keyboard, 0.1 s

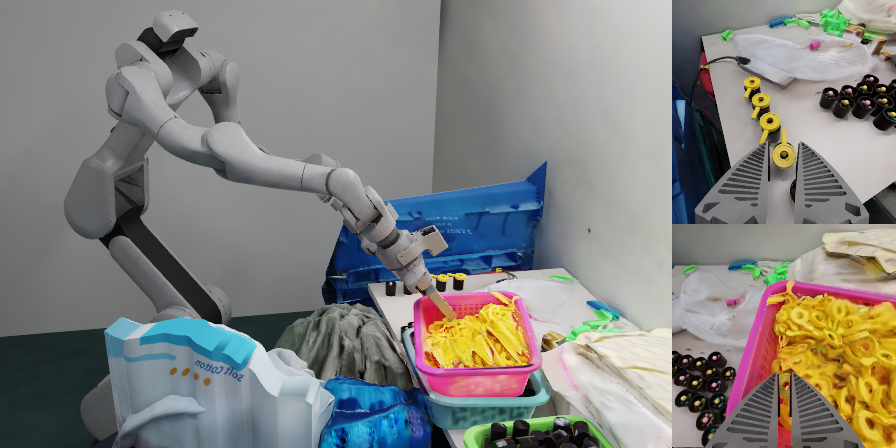R 259 771 1520, 59 80 12, 17 2 -98, 15. L 200 853 1912, 64 75 -18, -27 0 -96, 37. Camera 907, 0 34 94, 100 0 0

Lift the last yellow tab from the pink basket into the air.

R> a1 r7 s1 z3 L> a3 r8
